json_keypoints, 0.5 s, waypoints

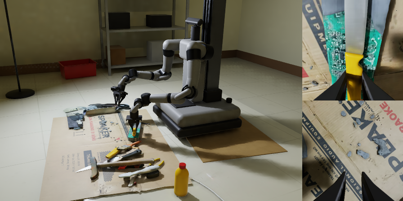R 480 -210 150, 36 35 -87, 71 -70 1, 21. L 436 58 51, 0 -1 -100, -94 35 0, 20. Camera 925 1694 879, -33 -88 -34, -94 35 0
{"right": {"points": [437.5, -251.5, 253.9, 465.7, -195.3, 149.6, 495.0, -224.3, 150.0]}, "left": {"points": [436.3, 58.8, 170.9, 417.4, 65.3, 50.9, 454.8, 51.1, 50.9]}}

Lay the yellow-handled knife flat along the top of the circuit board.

{"right": {"points": [437.7, -252.6, 253.3, 466.0, -195.2, 149.7, 495.4, -224.6, 149.8]}, "left": {"points": [435.3, 58.0, 167.0, 426.5, 61.4, 46.9, 445.2, 54.2, 47.0]}}
